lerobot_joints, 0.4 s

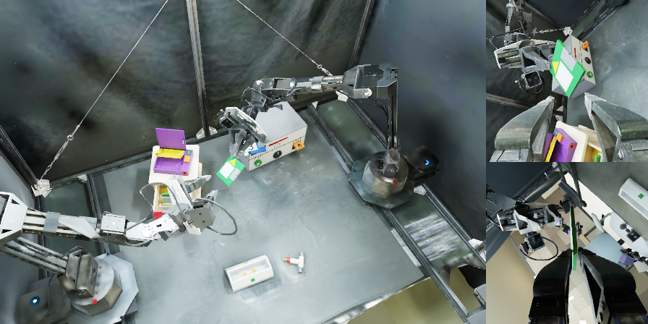R joints -41 17 2 -105 -79 -163, 122 6 258, -67 68 -30, -22 -57 -79, 5. L joints -17 -26 52 97 44 -58, 54 105 258, 45 -86 -24, -60 -10 -79, 33. Camera -480 242 1075, 56 -24 -80, -39 -92 0
{"right_j1.pos": -40.5, "right_j2.pos": 17.0, "right_j3.pos": 2.3, "right_j4.pos": -104.6, "right_j5.pos": -79.2, "right_j6.pos": -163.5, "right_grip.pos": 7, "left_j1.pos": -16.6, "left_j2.pos": -26.3, "left_j3.pos": 52.2, "left_j4.pos": 96.7, "left_j5.pos": 43.7, "left_j6.pos": -57.8, "left_grip.pos": 55}

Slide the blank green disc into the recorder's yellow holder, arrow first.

{"right_j1.pos": -40.4, "right_j2.pos": 16.5, "right_j3.pos": 2.5, "right_j4.pos": -104.6, "right_j5.pos": -79.0, "right_j6.pos": -163.6, "right_grip.pos": 0, "left_j1.pos": -16.6, "left_j2.pos": -24.8, "left_j3.pos": 52.8, "left_j4.pos": 96.8, "left_j5.pos": 43.7, "left_j6.pos": -58.0, "left_grip.pos": 55}
